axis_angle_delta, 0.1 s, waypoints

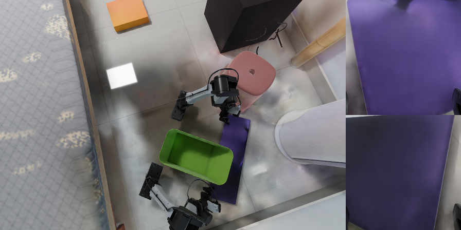R 413 -216 47, 63 50 -60, 41 -86 -29, 98. L 365 329 45, 73 -28 -62, -18 -96 22, 98. Camera 47 -11 1180, -7 18 -98, 93 36 0

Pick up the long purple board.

right position: -0.9 0.5 -1.7; rotation: 0.42 0.87 0.26 3.0
left position: -0.6 -0.7 -1.4; rotation: -0.71 0.61 -0.35 3.0
